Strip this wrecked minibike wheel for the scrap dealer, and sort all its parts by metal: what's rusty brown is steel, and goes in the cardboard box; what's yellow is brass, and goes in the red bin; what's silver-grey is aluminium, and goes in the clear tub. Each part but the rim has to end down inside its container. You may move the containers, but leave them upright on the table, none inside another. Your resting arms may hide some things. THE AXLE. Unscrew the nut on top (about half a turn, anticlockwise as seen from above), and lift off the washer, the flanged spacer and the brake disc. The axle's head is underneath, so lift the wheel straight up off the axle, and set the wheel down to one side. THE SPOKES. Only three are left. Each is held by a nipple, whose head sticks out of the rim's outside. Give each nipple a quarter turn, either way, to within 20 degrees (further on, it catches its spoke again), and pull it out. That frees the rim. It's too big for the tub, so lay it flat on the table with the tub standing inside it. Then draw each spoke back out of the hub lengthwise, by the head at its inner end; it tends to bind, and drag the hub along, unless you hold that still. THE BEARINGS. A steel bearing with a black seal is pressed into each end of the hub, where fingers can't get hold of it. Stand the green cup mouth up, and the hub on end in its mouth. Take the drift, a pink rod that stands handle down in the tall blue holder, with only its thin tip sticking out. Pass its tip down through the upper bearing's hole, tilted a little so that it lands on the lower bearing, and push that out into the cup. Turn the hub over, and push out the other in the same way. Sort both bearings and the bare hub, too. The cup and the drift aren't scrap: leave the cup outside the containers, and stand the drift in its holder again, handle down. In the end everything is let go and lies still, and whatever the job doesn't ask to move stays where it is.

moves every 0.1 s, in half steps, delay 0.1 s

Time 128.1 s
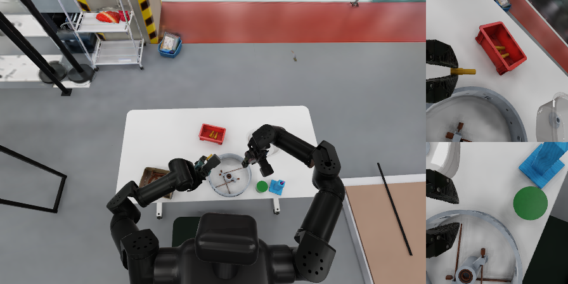C566 R557790344499600497407498464035e604686301 L498788356518575563572534440012e421728277

R510494488496516502507 L512496553493490489490
R510496485496520502506 L511500563490488487490
R514498483494522501505 L514494578490486484490
R510500485494516501500 L509496556493490489490
R508500483496516502506 L510496554492490491490
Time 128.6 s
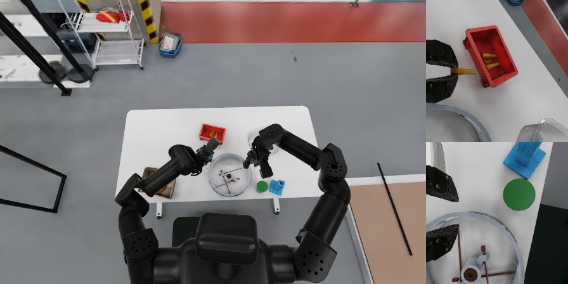C566 R559789341497600494402496479040e609686298 L501788371520578559580522445012e429726284

R511500480493520502506 L514500562489488488490
R513500477493522502500 L514494578490484484490e555484537
R510500485496516502500e521512483 L509494556493488489490e540488524
R509500482494516501506e521512483 L510498552493488489490
R505500481493520502505 L514500562490488487490
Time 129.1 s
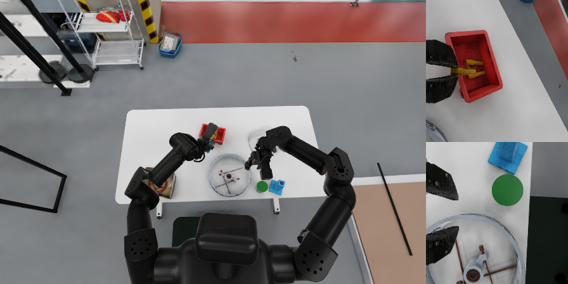C566 R561789337495599491400494494046e613687295 L504789384522580555587510451012e438723291

R509500479493522502500 L513496577488486486490
R508500483496516502500 L509492556492490491490
R512500479494522501506 L503492525498494496490
R513500472490532502506 L502498504
R518500465490536502510
